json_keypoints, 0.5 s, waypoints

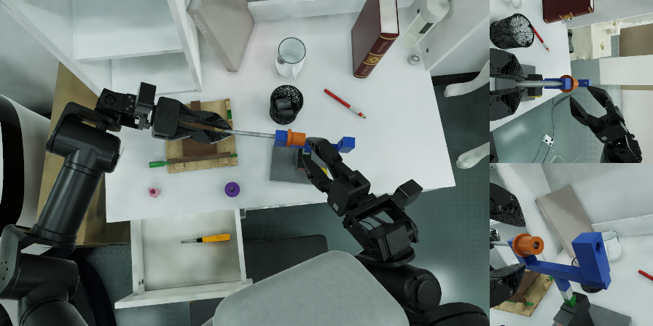R 372 -116 248, 81 40 -44, -51 8 -86, 52. L 438 59 230, -20 -92 -34, -98 21 0, 10. Camera 201 41 1003, 20 -2 -98, -10 -99 0
{"right": {"points": [275.5, -163.6, 300.7, 390.4, -118.8, 278.8, 353.9, -113.0, 217.1]}, "left": {"points": [461.3, 169.4, 270.3, 423.2, 62.1, 229.8, 452.1, 55.9, 229.8]}}

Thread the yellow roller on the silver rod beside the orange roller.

{"right": {"points": [251.9, -184.1, 270.1, 363.0, -131.9, 244.6, 333.6, -150.5, 181.1]}, "left": {"points": [461.5, 169.6, 270.3, 427.9, 61.3, 229.8, 447.5, 57.1, 229.8]}}
